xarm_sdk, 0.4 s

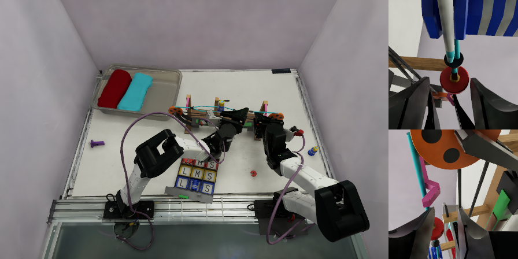R 346 -235 154, 95 -12 -30, -30 1 -95, 27. L 359 -173 163, 93 -37 -8, 8 -1 100, 48. Camera -172 23 944, 51 2 -86, 0 -100 -2
right.set_servo_cartesian([346.4, -234.6, 154.0, -107.4, -1.2, -96.6])
right.set_gripper_position(283)
left.set_servo_cartesian([359.2, -172.8, 162.9, 94.4, 1.4, 68.3])
left.set_gripper_position(493)

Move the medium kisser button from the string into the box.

right.set_servo_cartesian([349.5, -234.0, 165.2, -105.8, -0.4, -96.5])
right.set_gripper_position(288)
left.set_servo_cartesian([359.3, -173.5, 162.5, 94.4, 1.5, 68.2])
left.set_gripper_position(491)
